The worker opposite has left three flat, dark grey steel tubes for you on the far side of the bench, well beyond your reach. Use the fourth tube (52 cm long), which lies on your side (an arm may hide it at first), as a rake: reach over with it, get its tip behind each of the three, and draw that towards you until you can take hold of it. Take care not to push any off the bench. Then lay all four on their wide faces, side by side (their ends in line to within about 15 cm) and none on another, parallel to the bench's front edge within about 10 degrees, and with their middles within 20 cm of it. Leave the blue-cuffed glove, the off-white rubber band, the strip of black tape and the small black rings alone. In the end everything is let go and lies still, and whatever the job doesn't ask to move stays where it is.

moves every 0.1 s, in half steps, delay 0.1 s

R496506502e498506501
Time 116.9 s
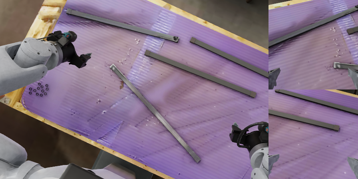C581 R591756266509583555599500485082e591651172 L456756329536583544576501435083e384655263

R488524506500496500500e493520508
R473550509503490501500e486540516
R453574518504484503500e475558526
R430592521502476504500e468574537
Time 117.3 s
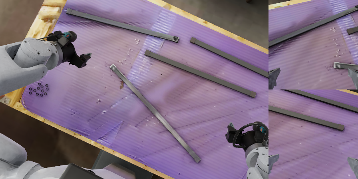C581 R588763267506582556600499490082e589656174 L456756329536583544576501435083e384655263

R403600526500470504500e458580549
R382606528500464504500e450582560
R362604529499456503500e442580571
R349596527499450503500e438572575
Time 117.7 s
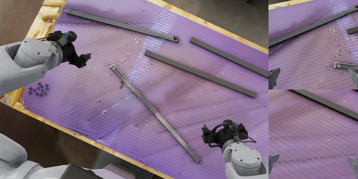C581 R569784270491583556599500515082e580671184 L456756329536583544576501435083e384655263

R346582524499448503500e435560579
R356568519497448499500e436548576
R373552517497450499500e440538572
R396538513499458498500e448526561
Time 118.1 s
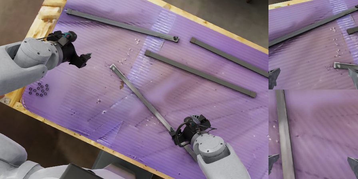C581 R541800272472584546586501551082e569682198 L456756329536583544576501435083e384655263

R424524510499468498500e459516546
R454512506499480498500e475510529
R481504507502492499500e489504513
R495500503
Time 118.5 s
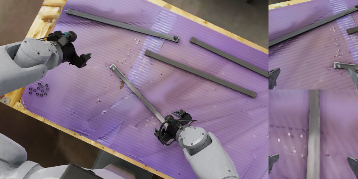C581 R528805273465585539575500567082e562686206 L456756329536583544576501435083e384655263

hold
hold
hold
R499504503500498500460
R499510503500498500460
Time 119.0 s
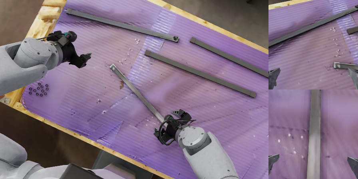C581 R528805273465585539574500567075e561686206 L456756329536583544576501435083e384655263

R499514503500498500472
R496514502500498500491
R496516502
R496518502
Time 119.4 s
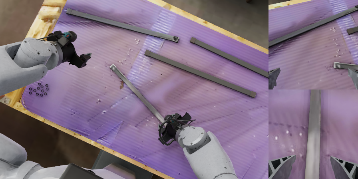C581 R528808274464585539573500568041e558687209 L456756329536583544576501435083e384655263

R496516502
R496512502
R496510502
R498506501500500500460
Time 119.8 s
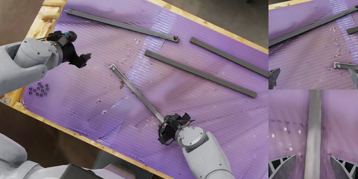C581 R528811273464585539573500568041e554688212 L456756329536583544576501435083e384655263

R496502502500500500460
R499500503500500500474
R498500501500500500481
R498500501500500500481
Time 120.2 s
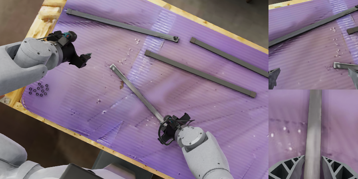C581 R528812274464585539573500568020e553688212 L456756329536583544576501435083e384655263

R498500501500500500481
R498492501
R498484501
R502476499
R504472498
R504470500
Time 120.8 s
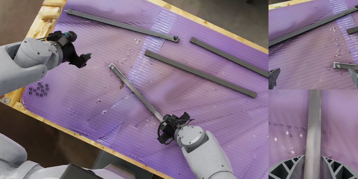C581 R527808274464585539573500568020e557687209 L456756329536583544576501435083e384655263

R504478500
R504490498
R502496499
hold
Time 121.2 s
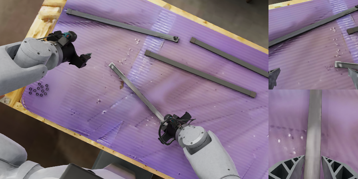C581 R528805274464585539573499568020e562685207 L456756329536583544576501435083e384655263

hold
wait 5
Re499500498
R498498505505500493490e499502489
R499492512512500485490e497504477
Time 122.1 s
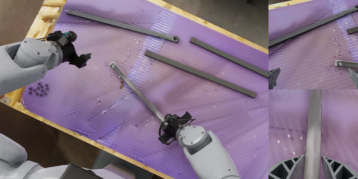C581 R528804274466585540574498568020e562685206 L456756329536583544576501435083e384655263

R499482519518500479490e496506466
R507466530524502472490e496506457
R519444544532504465490e494506449
R535418558540506461490e494504445
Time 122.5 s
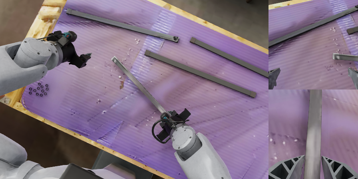C581 R530799281483583553571473565020e561686199 L456756329536583544576501435083e384655263

R552390565547508455490e494502442
R565362563550512453490e494498442
R571338558552514453490e495496444
R573324545552514453490e495494446
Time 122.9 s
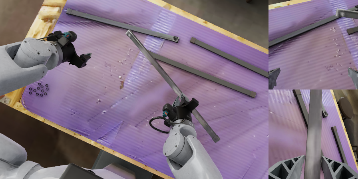C581 R543773295513560579557430543020e560687188 L456756329536583544576501435083e384655263

R567326528549514456490e496492453
R554344512541514463490e498492461
R538378503531510473490e499494471
R522426500520506483490e498496483
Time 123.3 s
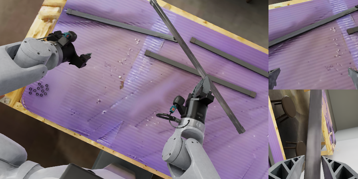C581 R556739301534523591534407511020e559685179 L456756329536583544576501435083e384655263

R510472497508502494490e499498494
R502494499
hold
hold
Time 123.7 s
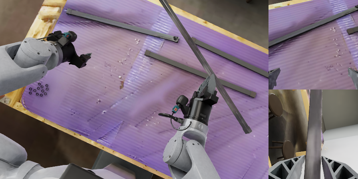C581 R558733301537517591530405505020e559685177 L456756329536583544576501435083e384655263

hold
R498498501493498479490
R498498501484494461490
R499500503474488437490
R502496504467484416490
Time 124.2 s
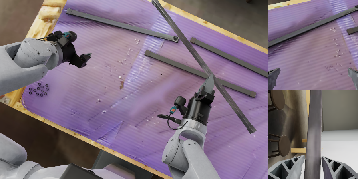C581 R557733300538517591509402515020e562684180 L456756329536583544576501435083e384655263

R503494505466482409490
R506490508467482411490e548476549
R507488510468482408490e531482538
R508494503462484402490
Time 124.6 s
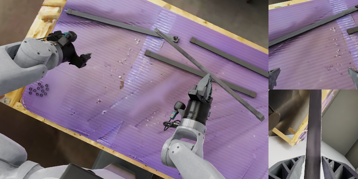C581 R557733301536517592451420534020e573679189 L456756329536583544576501435083e384655263

R507494501458482389490e511492521
R513486502459482382490
R517488498467488398490
R513488500476492424490
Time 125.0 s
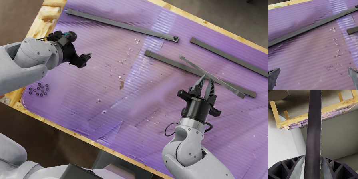C581 R557734301536518592411476539020e575678193 L456756329536583544576501435083e384655263

R504506503490496467490
R497520504499498494490
R496522502
R498522501
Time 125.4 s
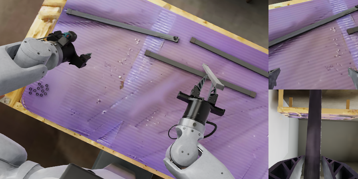C581 R558735301537516591407500538020e574678195 L456756329536583544576501435083e384655263

R498526501
R498522501
R497516499
R497508499496500502490
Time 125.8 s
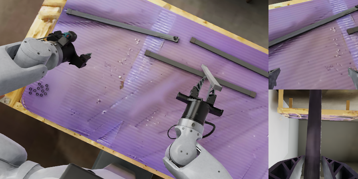C581 R558739301537516591407500538020e573680196 L456756329536583544576501435083e384655263

R500504500493500504490
R500500500488500506490
R500502500483500507490
R500500500478500509490
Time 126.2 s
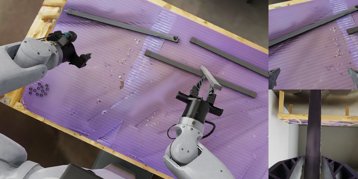C581 R557740301537523590407500538020e574678196 L456756329536583544576501435083e384655263

R499500498474500511490
R501500497472500512490e519484490
R502498499472500510490
R501498497472500512490
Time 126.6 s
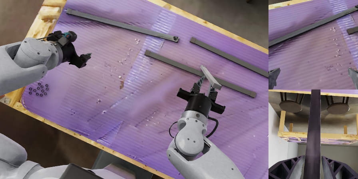C581 R557740301534543583407500538020e578675195 L456756329536583544576501435083e384655263

R502498499474500511490
R503496501478500509490
R501496502481500507490
R502498504487500505490
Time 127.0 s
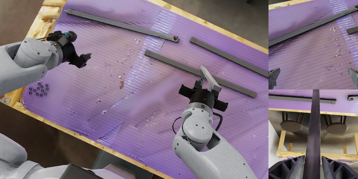C581 R557741300530560574407500538020e581672196 L456756329536583544576501435083e384655263

R502498504491500505490
R503500501495500503514
hold
hold
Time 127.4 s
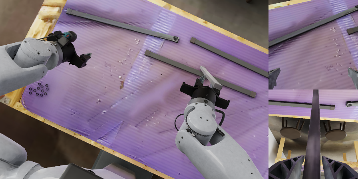C581 R557740301528565570407500537026e582671197 L456756329536583544576501435083e384655263

R500500500500500500490
R500500500500500500489
R500500500500500500494
hold
